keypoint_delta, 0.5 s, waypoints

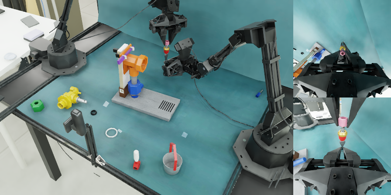R 89 727 1006, -58 29 76, 80 0 60, 6. L 84 631 1017, -2 100 -1, 93 3 38, 18. Camera 796, 0 69 73, 100 0 0

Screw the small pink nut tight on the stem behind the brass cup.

R500500500505500504496500497 L499505498495500498508500504
